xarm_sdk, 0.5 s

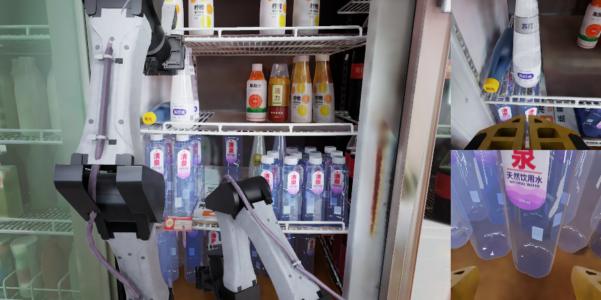R 390 75 94, 93 24 -29, 24 -97 -1, 70. L 206 152 668, 94 4 -34, 4 -100 0, 0. Camera -432 -16 651, 97 7 -22, 8 -100 0
right.set_servo_cartesian([390.3, 74.5, 94.3, -178.9, -73.3, 13.2])
right.set_gripper_position(634)
left.set_servo_cartesian([205.7, 151.5, 667.9, -179.9, -70.3, 2.1])
left.set_gripper_position(0)

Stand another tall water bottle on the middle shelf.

right.set_servo_cartesian([394.2, 69.9, 97.2, -182.4, -73.7, 15.1])
right.set_gripper_position(629)
left.set_servo_cartesian([205.7, 151.6, 667.7, -179.9, -70.3, 2.2])
